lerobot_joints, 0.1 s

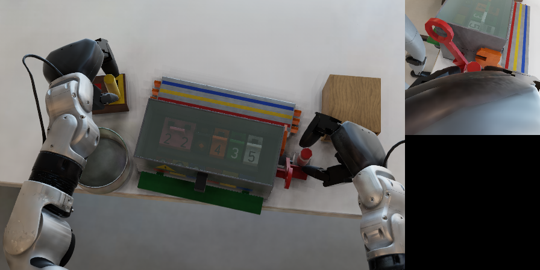R joints -15 -30 9 11 -19 6 20, 318 -129 61, -2 79 -61, 99 11 11, 29, tips -30 63 134, -29 97 126, -56 38 53. L joints -53 38 -37 33 16 31 -20, 406 182 98, 1 -52 -85, 100 8 -4, 30, tips 29 63 128, 30 100 125, 58 42 50. Camera 44 21 1020, 30 2 -95, 5 -100 0
{"right_j1.pos": -14.8, "right_j2.pos": -29.9, "right_j3.pos": 8.8, "right_j4.pos": 11.3, "right_j5.pos": -19.4, "right_j6.pos": 5.7, "right_j7.pos": 20.4, "right_grip.pos": 31, "right_thumb_x.pos": -29.7, "right_thumb_y.pos": 63.4, "right_thumb_z.pos": 134.4, "right_index_x.pos": -28.8, "right_index_y.pos": 96.6, "right_index_z.pos": 126.2, "right_middle_x.pos": -56.1, "right_middle_y.pos": 38.3, "right_middle_z.pos": 52.9, "left_j1.pos": -52.9, "left_j2.pos": 37.8, "left_j3.pos": -36.7, "left_j4.pos": 33.3, "left_j5.pos": 15.6, "left_j6.pos": 30.6, "left_j7.pos": -20.2, "left_grip.pos": 30, "left_thumb_x.pos": 29.3, "left_thumb_y.pos": 63.2, "left_thumb_z.pos": 128.1, "left_index_x.pos": 30.3, "left_index_y.pos": 99.8, "left_index_z.pos": 124.9, "left_middle_x.pos": 58.3, "left_middle_y.pos": 42.4, "left_middle_z.pos": 50.4}

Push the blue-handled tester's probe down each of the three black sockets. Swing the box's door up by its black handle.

{"right_j1.pos": -13.6, "right_j2.pos": -33.1, "right_j3.pos": 5.9, "right_j4.pos": 6.3, "right_j5.pos": -17.7, "right_j6.pos": 7.7, "right_j7.pos": 24.1, "right_grip.pos": 40, "right_thumb_x.pos": -29.7, "right_thumb_y.pos": 62.9, "right_thumb_z.pos": 134.5, "right_index_x.pos": -28.8, "right_index_y.pos": 96.6, "right_index_z.pos": 126.2, "right_middle_x.pos": -56.1, "right_middle_y.pos": 38.3, "right_middle_z.pos": 52.9, "left_j1.pos": -54.0, "left_j2.pos": 41.3, "left_j3.pos": -35.5, "left_j4.pos": 30.1, "left_j5.pos": 15.0, "left_j6.pos": 31.3, "left_j7.pos": -23.4, "left_grip.pos": 38, "left_thumb_x.pos": 29.3, "left_thumb_y.pos": 62.9, "left_thumb_z.pos": 128.2, "left_index_x.pos": 30.4, "left_index_y.pos": 100.1, "left_index_z.pos": 125.0, "left_middle_x.pos": 58.3, "left_middle_y.pos": 42.4, "left_middle_z.pos": 50.3}
